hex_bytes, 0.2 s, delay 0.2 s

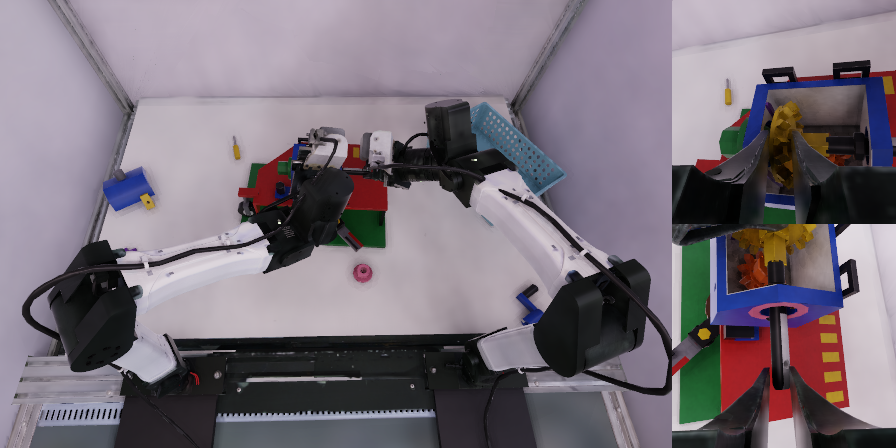R 70 611 441, -83 47 29, 7 -44 90, 13. L -52 594 442, -12 15 98, 97 24 8, 14. Camera 837, 1 88 47, 100 -1 0

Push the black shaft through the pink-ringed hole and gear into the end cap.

800804803800800800FFF80380E7FE7D37F07F2A90
